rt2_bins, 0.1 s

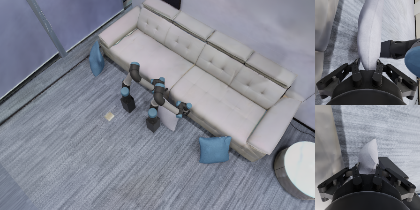R 282 -492 342, -20 29 -94, -98 -9 18, 46. L 305 -145 355, -51 -38 -77, -81 -10 58, 50. Camera -813 -1030 2933, 35 30 -89, 64 -76 0

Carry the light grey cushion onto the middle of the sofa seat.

0 129 128 131 128 128 128 236 129 128 131 128 128 128 224
